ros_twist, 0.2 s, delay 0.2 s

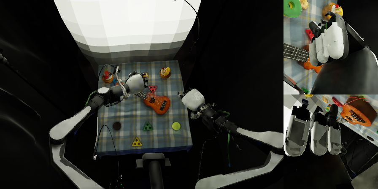R 403 -220 67, 2 42 -91, -87 -44 -22, 93, tips 37 135 71, 40 13 87, 26 79 3, 39 82 -12, 57 74 -22. L 557 50 66, 37 -6 -93, 21 -97 15, 70, tips 19 -120 83, 21 -27 90, 19 -76 14, 35 -76 4, 52 -75 -7. Camera 71 33 1095, 37 -2 -93, -6 -100 -1

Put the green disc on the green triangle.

right_twist: {linear: {x: 0.000, y: 0.000, z: 0.000}, angular: {x: 0.00, y: 0.00, z: 0.00}}
right_gripper: {position: 0.093}
right_thumb: {thumb_x: 0.000, thumb_y: 0.000, thumb_z: 0.000}
right_index: {index_x: 0.000, index_y: 0.000, index_z: 0.000}
right_middle: {middle_x: 0.000, middle_y: 0.000, middle_z: 0.000}
right_ring: {ring_x: 0.000, ring_y: 0.000, ring_z: 0.000}
right_little: {little_x: 0.000, little_y: 0.000, little_z: 0.000}
left_twist: {linear: {x: 0.035, y: -0.018, z: -0.009}, angular: {x: 0.20, y: -0.29, z: -0.22}}
left_gripper: {position: 0.063}
left_thumb: {thumb_x: 0.000, thumb_y: 0.000, thumb_z: 0.000}
left_index: {index_x: 0.000, index_y: 0.000, index_z: 0.000}
left_middle: {middle_x: 0.000, middle_y: 0.000, middle_z: 0.000}
left_ring: {ring_x: 0.000, ring_y: 0.000, ring_z: 0.000}
left_little: {little_x: 0.000, little_y: 0.000, little_z: 0.000}
